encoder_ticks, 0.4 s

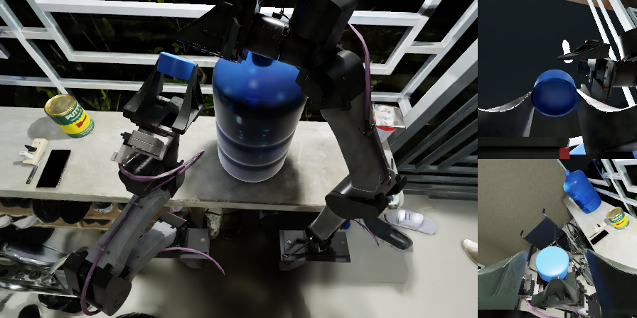R joints 42 94 137 -35 -32 48, 211 112 608, 27 95 12, 71 -12 -69, 87. L joints -23 46 41 75 5 9, 179 142 576, 27 -22 94, -28 -95 -14, 57. Camera -163 34 870, 49 0 -87, 2 -100 2
2530,3123,3610,1655,1689,2598,87,1785,2567,2516,2901,2108,2147,57

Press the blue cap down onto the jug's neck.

2530,3125,3608,1651,1691,2598,87,1785,2567,2516,2901,2108,2147,38
